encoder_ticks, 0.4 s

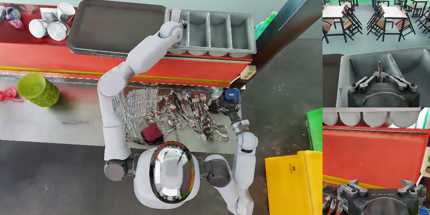R joints -104 57 71 134 41 -33 -23, 425 -339 280, 93 26 -25, 28 -96 3, 102. L joints 129 81 -95 -54 -145 32 -34, 803 -45 478, 79 -22 -57, -23 -97 4, 8. Camera 15 37 1315, 30 1 -95, 5 -100 1
869,2701,2857,3573,2519,1671,1788,102,3512,2966,967,1429,393,2410,1660,8

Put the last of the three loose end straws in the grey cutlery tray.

869,2701,2857,3573,2519,1671,1788,102,3513,2967,968,1430,393,2412,1659,0
